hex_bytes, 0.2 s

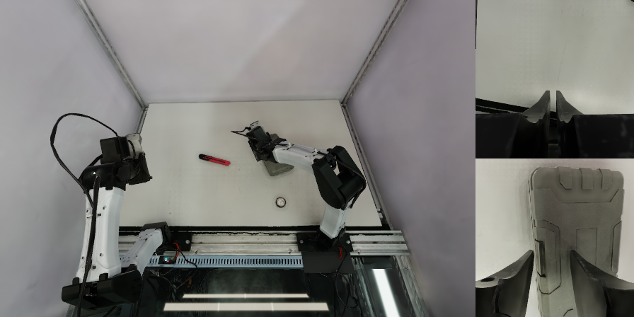R 103 791 499, 3 75 66, 91 -30 30, 42. L -340 645 315, -11 82 56, 98 0 20, 6. Camera 851, -2 86 51, 100 3 0

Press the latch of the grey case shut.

8388237957F87D47FC5B487392C8DB6E37BDAF2760
